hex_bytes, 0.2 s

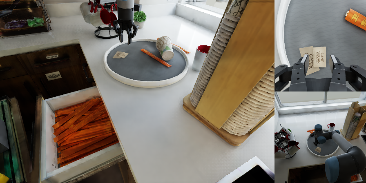R -56 302 709, -5 100 2, 90 5 -43, 37. Camera 405, 2 69 72, 100 -2 0

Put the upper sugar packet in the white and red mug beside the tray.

81580D9B68008008008F5
